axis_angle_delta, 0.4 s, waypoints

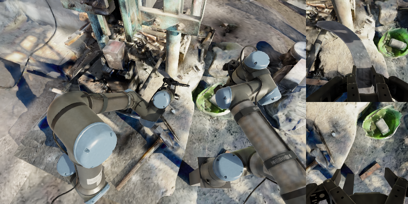R 363 -393 463, 14 3 -99, 19 -98 0, 88. L 434 -116 348, 61 -21 -77, -33 -94 0, 29. Camera -128 -26 1249, 48 1 -88, 2 -100 0

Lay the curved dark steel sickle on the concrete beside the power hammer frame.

right position: 0.0 0.0 0.0; rotation: 0.42 -0.75 -0.51 0.1; gripper: 8.8
left position: 5.6 -3.5 -6.0; rotation: 0.00 0.17 0.99 8.6; gripper: 0.0
